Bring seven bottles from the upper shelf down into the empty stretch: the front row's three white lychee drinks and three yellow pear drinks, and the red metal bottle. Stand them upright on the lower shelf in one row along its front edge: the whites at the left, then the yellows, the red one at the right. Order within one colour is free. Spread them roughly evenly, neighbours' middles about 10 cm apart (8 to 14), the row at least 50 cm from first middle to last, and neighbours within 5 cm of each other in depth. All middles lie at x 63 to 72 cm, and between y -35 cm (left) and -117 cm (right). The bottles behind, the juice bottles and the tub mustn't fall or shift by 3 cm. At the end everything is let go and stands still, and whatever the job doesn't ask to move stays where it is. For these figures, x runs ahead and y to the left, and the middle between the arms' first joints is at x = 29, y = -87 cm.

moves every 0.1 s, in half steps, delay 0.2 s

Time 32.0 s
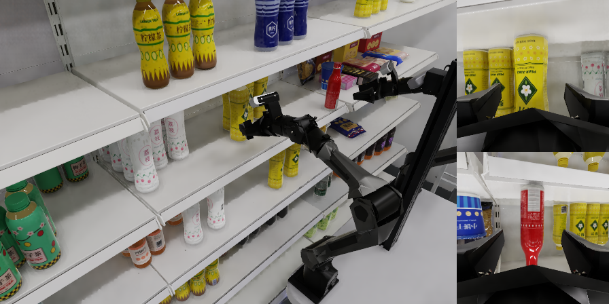C535 R622634541418534546452502412078 L522634480451543576415495448082

hold
hold
hold
R485500508 L492498515
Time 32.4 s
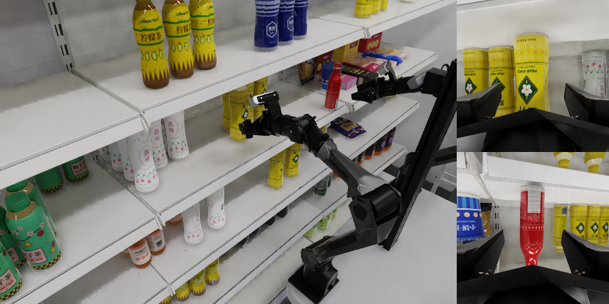C535 R621634541418535546452503412078 L522633481451543576415495448082

R470500519 L482500529
R444498533 L468500554
R427496543 L459502570
R432494541 L460500566
R441492533 L467498556
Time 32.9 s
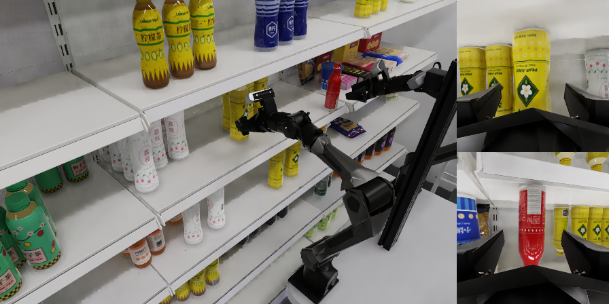C535 R615635545419536545452503412078 L518634487451543576415495448082

R458492524 L477494538
R471486515503500505500 L485490526
R482484508503500505500 L491488516
R489484504503500505500 L495486509
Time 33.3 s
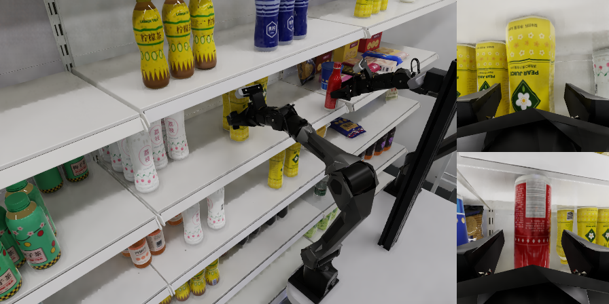C535 R605637551419539545452502412078 L512636497451545575415495448082

R493484502503500505500 L497486503
R497484500503500505500 L500486500
R500484500503500505460 L501486499503500503460
R503484497503500505460 L502486494504500501460
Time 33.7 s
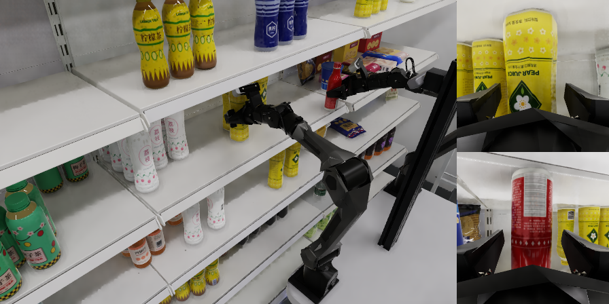C535 R602637553419539545452502412078 L511636500452545575415495448082

R504484496503500505466 L504484493503500503469
R505484497503500505483 L504484493503500503483
R505484497503500505483 L502484491504498501483
R505484497503500505483 L502486491503500503483
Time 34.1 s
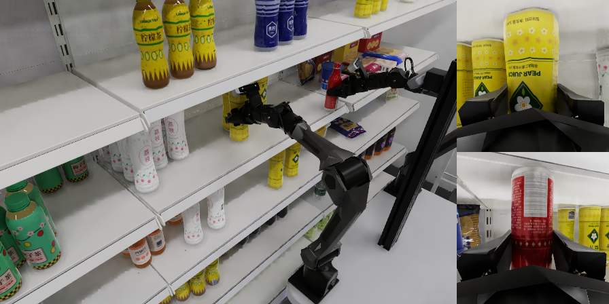C535 R602637553419538545452502412048 L511636500452545575415495448056

R505476497 L504478493
R507468495 L505470491
R507462495 L504462490
R507454495 L505454491
R505458497503500505490 L502454494506500502490
R503466497503500505490 L500456497509498505490
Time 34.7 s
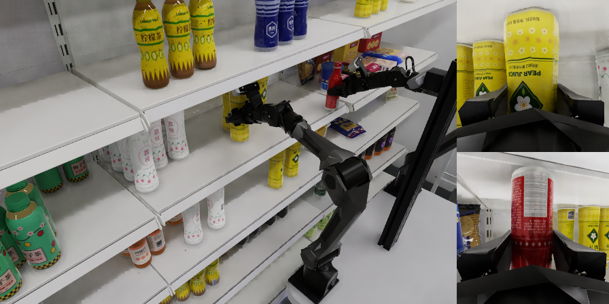C535 R602636553420539544452502412048 L511636499452547574415495448055

R501476499 L499456499510498506490
R501480499 L499456499512500508490
R501480499 L500456500513500506490
R501480499 L499456499512500508490
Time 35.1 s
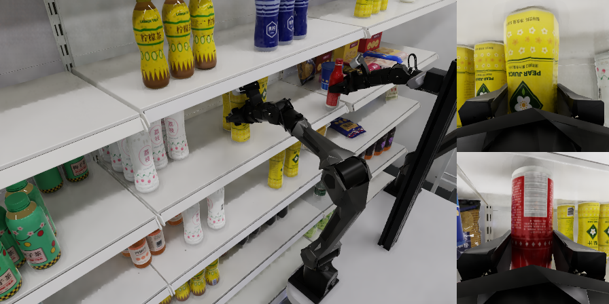C535 R602634552419539544452502412048 L512636499453549573415495448055

R501482499 L499458499512500505490
R501486499 L500464497510500506490
R503492500 L500474497507500504490
R501494501 L500484497506500502490
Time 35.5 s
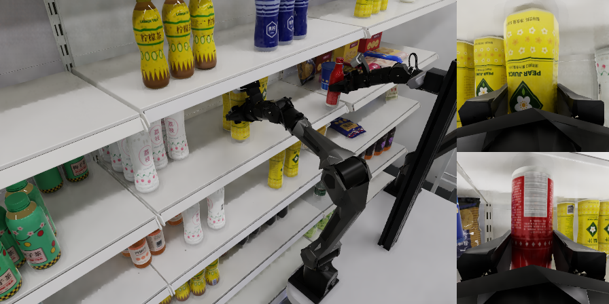C535 R602632552419538545452502412048 L511633499452547574415495448055

R501496501 L501488499
R501496501 L501492499
R501496501 L501496499
hold
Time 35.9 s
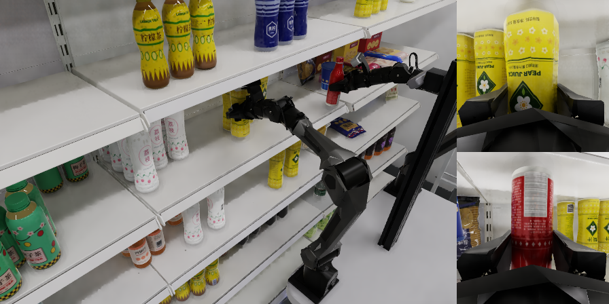C535 R602632552419538545452502412048 L512631499452545575414495448055

hold
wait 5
R511500491 L508502485
R523500483 L518500471
R550502467 L539500438
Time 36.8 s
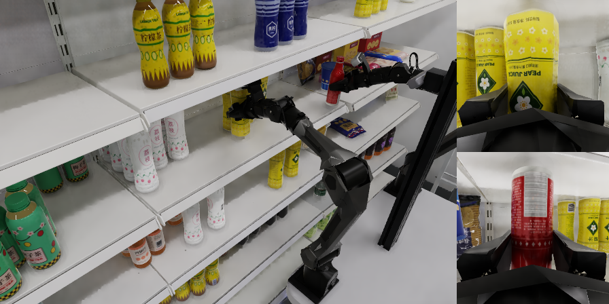C535 R603631553419537545452502412048 L512631499452544576414495448055

R572510452 L554500415
R584528444495498493490 L583504394496506499490
R586538442495498493490 L599512385494510498490
R565566456495498490490 L612522391491516498490
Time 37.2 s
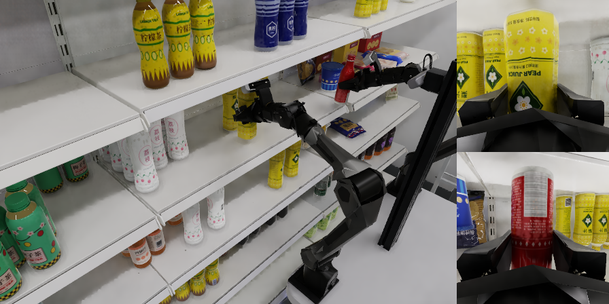C535 R611628547417533546452502412048 L518627489451541577414495448055

R545588470494500489490 L614532401490520496490
R518624489491500486490 L592558429487520494490
R500648500491500486490 L569584452484518494490
R488664508492502488490 L539630486480514493490
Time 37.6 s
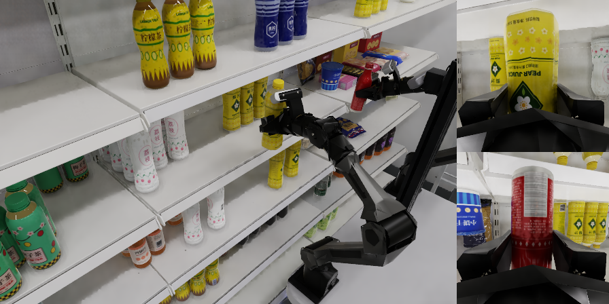C535 R624634539417533546453503412048 L537624468457537583410495456055

R484670512494502489490 L525664511478512491490
R484670512492502491490 L510690528477510493490
R485668511494500489490 L506698535481510494490
R488666511495500490490 L505698534483508495490
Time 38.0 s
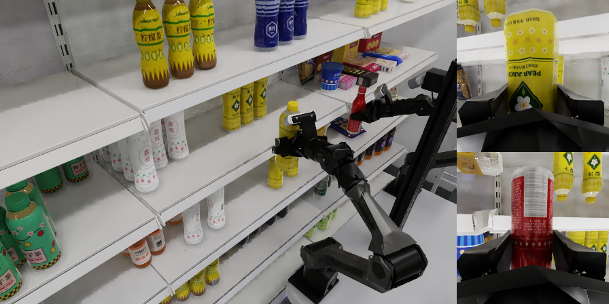C535 R624659540419538545452502412048 L546640461465541584407495463055

R488668511495502490490 L508696534484508497490
R489656509492502491490 L510694531486508495490
R492640509492502491490 L510694528486508495490
R488608511495500493490 L509674524486508495490
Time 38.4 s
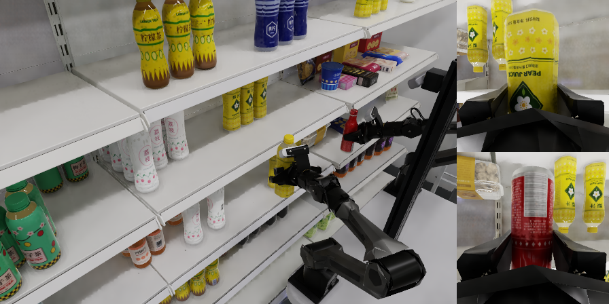C535 R622683541420540546451503413048 L548669464469545584405495468055

R484586509 L508658521486508495490
R475566513499498499490 L503624524490504496490
R470554516 L499594528493502499490
R458546524499500501490 L483570541496498499490
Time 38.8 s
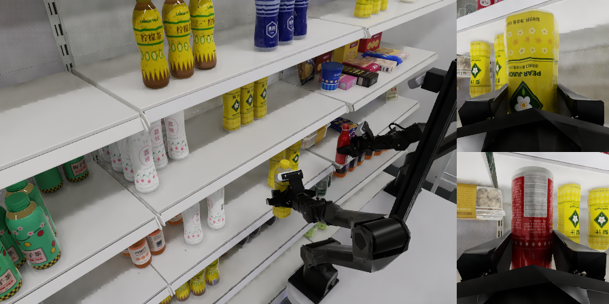C535 R619699544422542546450502413048 L548696468473549583404495471055

R447540530500500503490 L468558549497494500490
R429530541502500504490 L453546571499492499490
R418524547503500505490 L443534594503492500490
R419524546 L446528607503494500490
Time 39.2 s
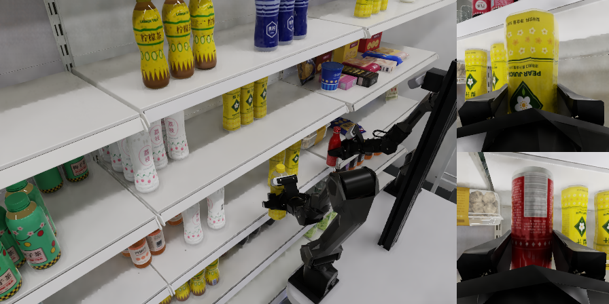C535 R612704549422541547450502414048 L545702475471547583405494470055

R423524541501498501490 L454528609
R437522532 L466530593497500497490
R446518525500498500490 L474530578497500497490
R460516518 L482534556494500498490
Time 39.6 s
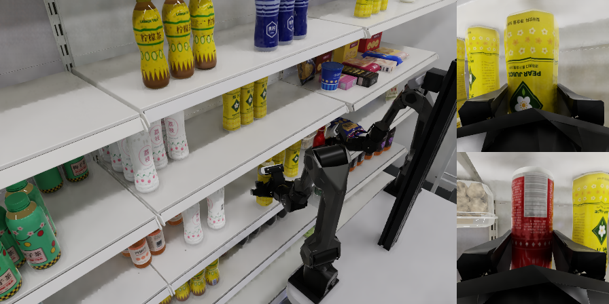C535 R598707558421537548449502414048 L536703494467542584406494466055

R469518510 L487536542493500496490
R482522503 L493540526491500495490
R491524498 L497544513493500496490
R498522493 L500544500493500496490
